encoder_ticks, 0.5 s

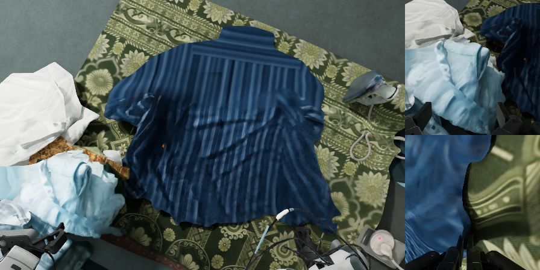R joints -22 20 -44 -157 91 126 -58, 225 -491 23, 62 19 -76, -78 12 -61, 9. L joints 8 -65 4 -161 -3 125 11, 348 280 408, 50 -2 -87, -2 -100 1, 89. Camera 416 -213 1313, 16 3 -99, -10 -99 -5
1793,2279,1550,263,3078,3480,1388,9,2135,1314,2095,217,2016,3474,2178,89

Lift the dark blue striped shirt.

1884,2075,1502,227,2837,3662,1685,0,2135,1314,2095,217,2016,3474,2178,89
